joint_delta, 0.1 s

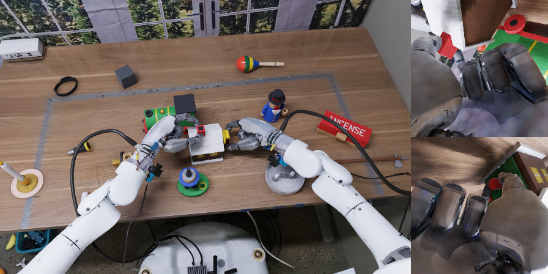R joints -62 -37 -16 -94 -19 13 14, 500 -132 32, 1 70 -71, -99 9 8, 14, tips -41 -157 224, -39 -179 224, -17 -148 123, 4 -150 118, 19 -160 112. L joints 49 41 42 -102 3 -5 10, 501 -53 123, 2 -87 -49, 100 6 -7, 19, tips -66 145 222, -67 175 223, -34 144 125, -13 145 122, 3 153 113. Camera 44 12 879, 50 -9 -86, -17 -98 0

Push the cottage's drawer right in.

R502502497501502505501522t495508503i497491503 L502502503499500506496481t500500500i500499500l500500500
